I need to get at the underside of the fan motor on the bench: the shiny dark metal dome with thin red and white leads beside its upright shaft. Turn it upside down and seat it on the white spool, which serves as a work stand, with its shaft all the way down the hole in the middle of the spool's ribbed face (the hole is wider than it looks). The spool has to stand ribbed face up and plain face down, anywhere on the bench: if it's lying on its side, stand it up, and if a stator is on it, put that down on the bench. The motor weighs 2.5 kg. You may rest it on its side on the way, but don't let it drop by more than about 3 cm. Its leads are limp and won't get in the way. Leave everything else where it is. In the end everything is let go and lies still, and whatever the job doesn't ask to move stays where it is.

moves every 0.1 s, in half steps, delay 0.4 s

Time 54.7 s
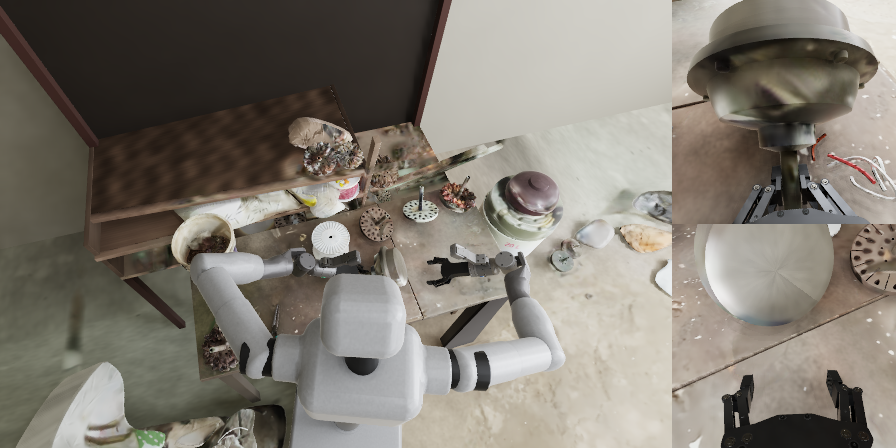C559 R580821392416552513515500599071e630757310 L528826392587549508508500400015e415742358

hold
hold
hold
hold
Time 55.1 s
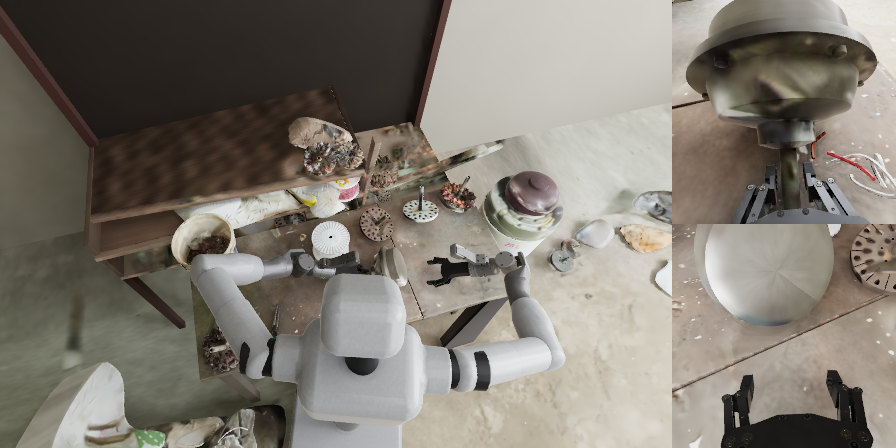C559 R580821392416552513515500599071e629758311 L528826392587548507508500400026e415742358

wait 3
R476508504501490506500 L502500500497500516500
R454518506499480510500 L504498502497500532500
R439522510499476512500 L512484501499500536500
R445518513501478510500 L510486501499500534500
R472516507500486502500 L510488499500502518500
R476514502498488500500 L508488503500502518500
R470510501498490504500 L504494502498500526500
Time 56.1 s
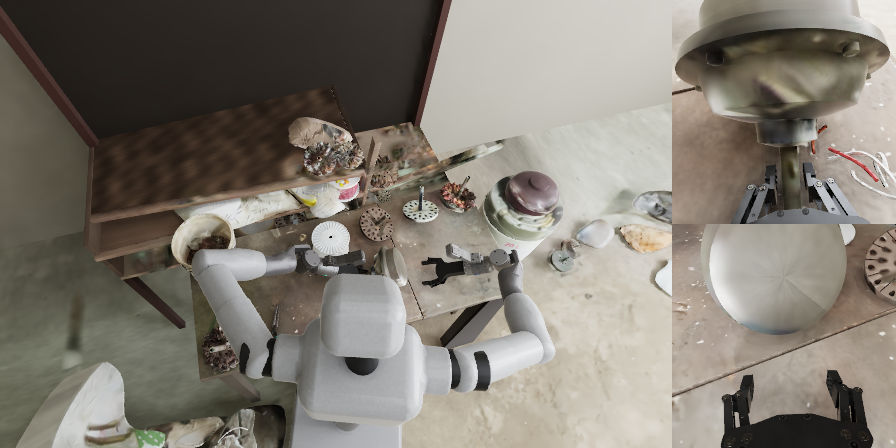C559 R574823393412547505506500600071e626760317 L528828392578562506509499400026e417738360

R472514499500488500500 L510488503500502522500
R478508498500494500500 L510488501500502522500
R480506498 L506492503500500522500e534488515
R480502496 L509490505500500520500e531492513
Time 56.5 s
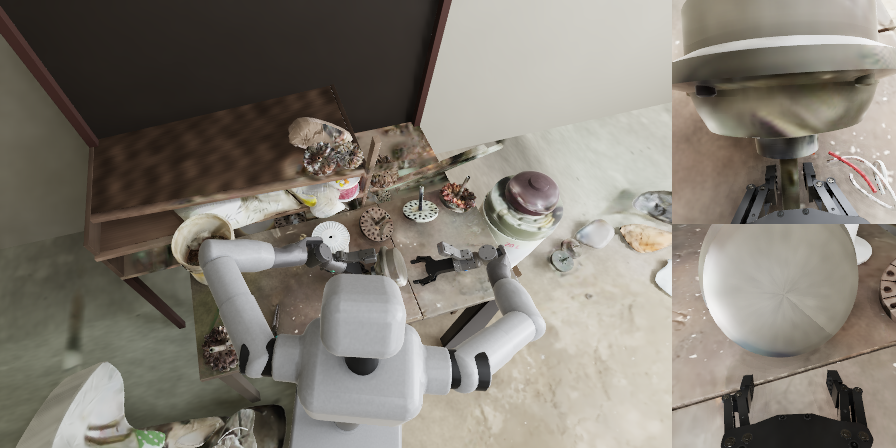C559 R566825394409542497497500600071e621756329 L528827392565576505509499400026e422733364

R486502495 L506492503499500512500
R488502497e497492510 L508492503501500506495
R488502497e497490510 L506494503501500506495
R486502495 L511492505501500506500
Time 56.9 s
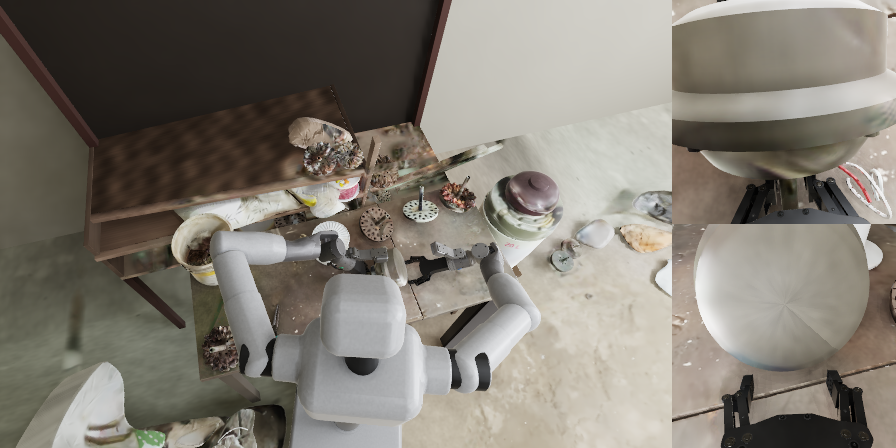C559 R562826395409542494493500600071e619754334 L529826392551586504508500400026e429729368

R484500495 L511490505501500506500
R490500497 L506492503
R494500497 L504494504500500500478
L504494504500498500478
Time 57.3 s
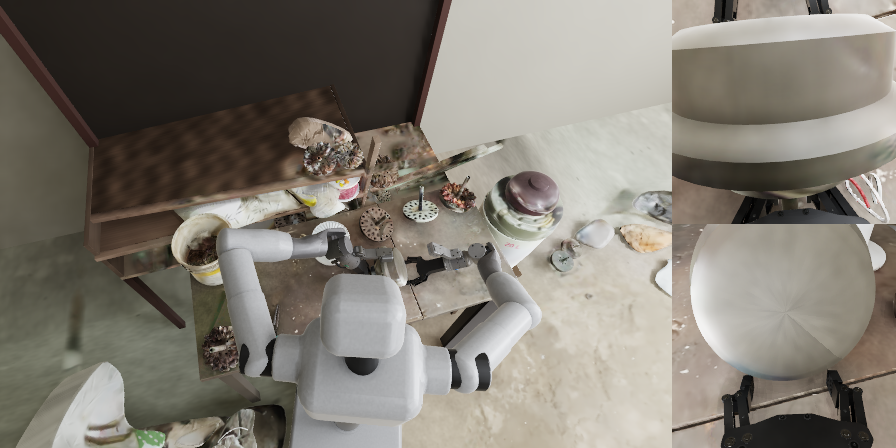C559 R559827394409542494493500600071e619753334 L530825392546589503508500400022e433728369

L504494502500500500486
L506494499502500498486
L506494501502500498486
L504496502
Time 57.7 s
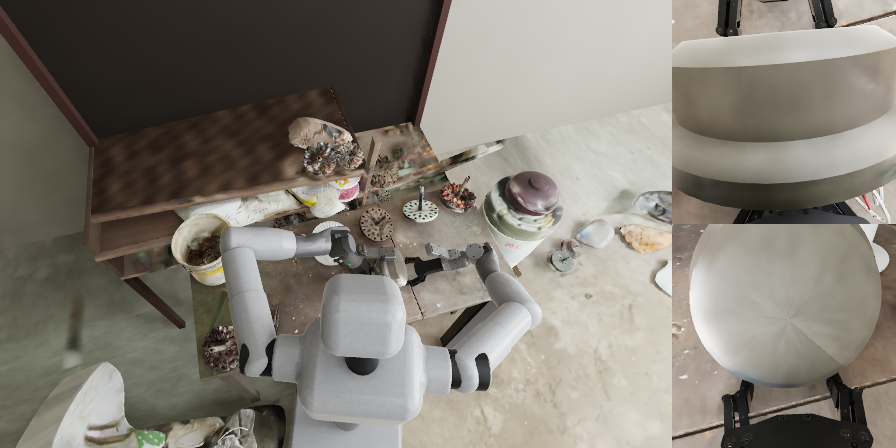C559 R558827394410542494493500600071e619753335 L531825392543590503508500400015e435727370

L504496502
L504496502
L504496502
L504496502
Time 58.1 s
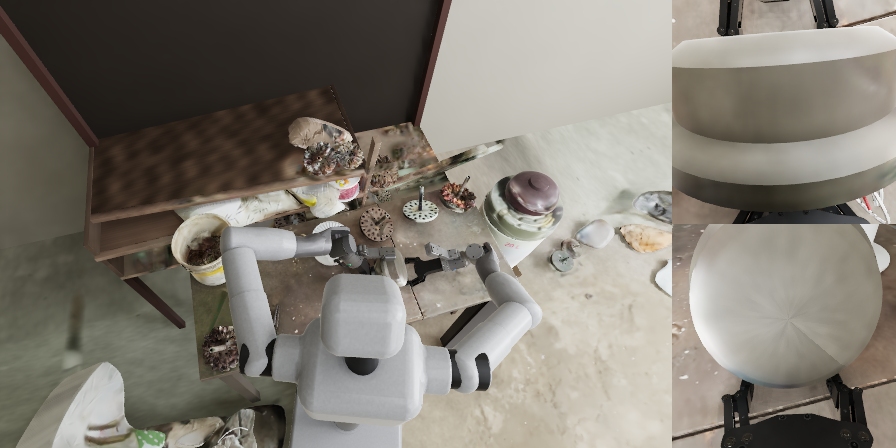C559 R558827394410542494493500600071e619753334 L530825392543590503508500400015e435727370

L504496500
L504496502
L504496502
R496494500 L504496500
R490490501 L504496500
R488484501 L506494501
R486480501 L510492501
R484474501 L512488501
R482468504503496506500 L514486503502500496490
R483460508503496508500e503480508 L514480505503500490490
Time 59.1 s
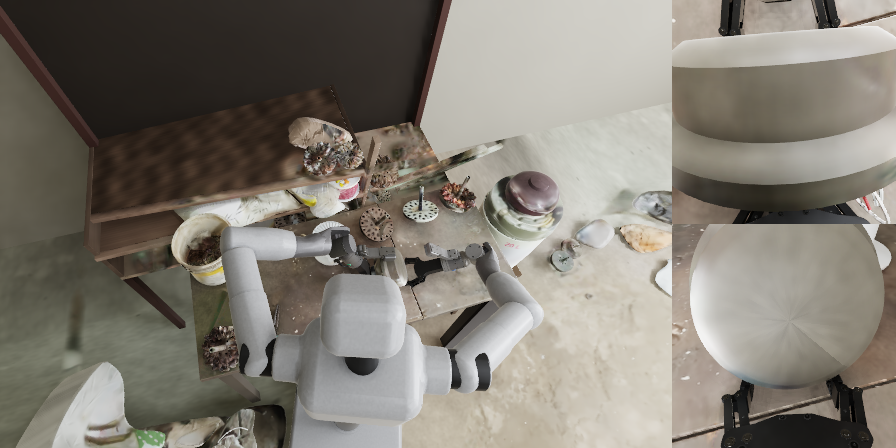C559 R558827393410543493493501600071e620752334 L530825392543590503508500400015e435727370

R481454508503498510500e505478508 L512476505503500484490
R481446508505498510500 L512472505502500480490
R480442506505498510500 L514468503502500476490
R478438506503498510500 L514462503503500472490
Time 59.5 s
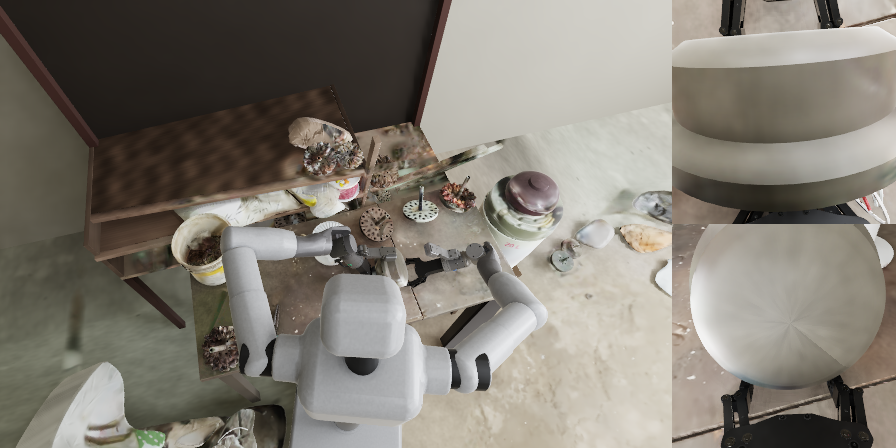C559 R558826393411545493493503600072e621750333 L531824392544590503508499400015e435727370

R478434506503498512500 L514458505505500469490
R478434504503498512500 L516456505505500467490
R480436502503496510500 L518454502503502468490
R478438502503496510500 L516452501503502468490
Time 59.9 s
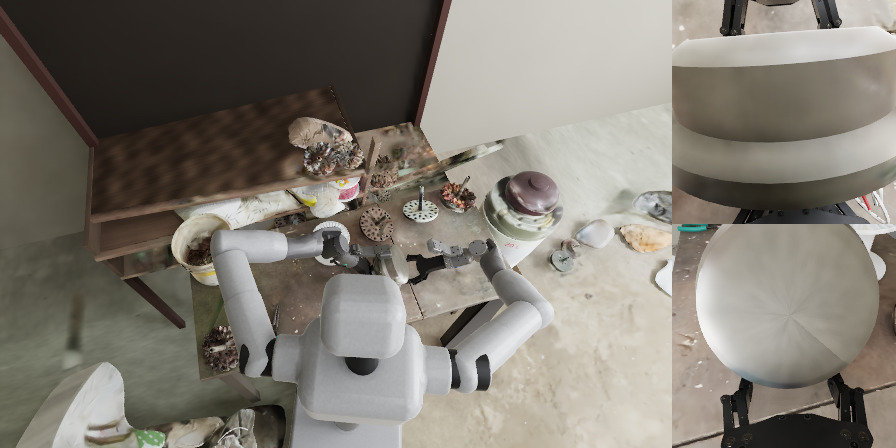C559 R558819393410543493494502600073e623746333 L531821392555583504508499400015e428728367

R478440502503498510500 L516450501505500465490e462524475
R478444500501498510500 L518450500505500465490e464526475
R480446500501498508500 L518450498503502466490
R480450500503498508500 L518448500505502465490
